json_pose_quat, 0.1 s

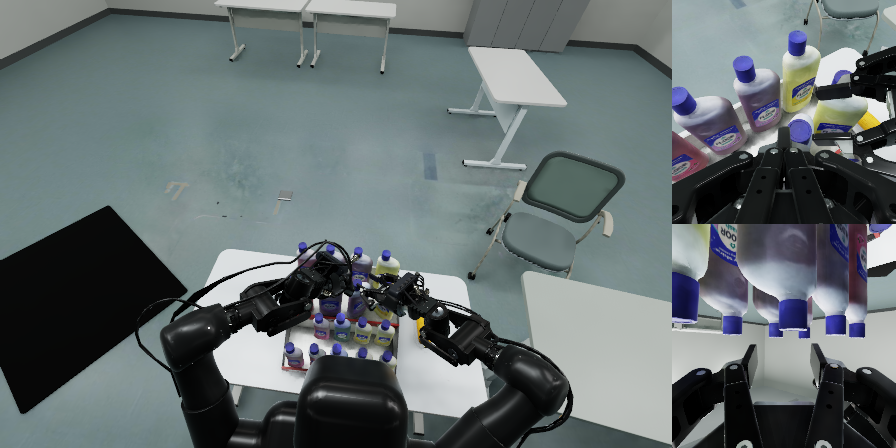R 458 -63 374, 62 66 -42, -73 68 -1, 53. L 448 -3 404, 60 -43 -68, -58 -81 1, 0. Camera -42 8 1223, 65 4 -76, 9 -100 3
{"right": {"position": [0.458, -0.063, 0.374], "rotation": [0.497, -0.336, 0.772, 0.212], "gripper": 0.053}, "left": {"position": [0.448, -0.003, 0.404], "rotation": [0.125, 0.872, -0.279, 0.382], "gripper": 0.000}}

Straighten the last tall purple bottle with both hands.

{"right": {"position": [0.454, -0.061, 0.370], "rotation": [0.507, -0.335, 0.763, 0.220], "gripper": 0.054}, "left": {"position": [0.446, -0.013, 0.401], "rotation": [0.113, 0.879, -0.270, 0.376]}}
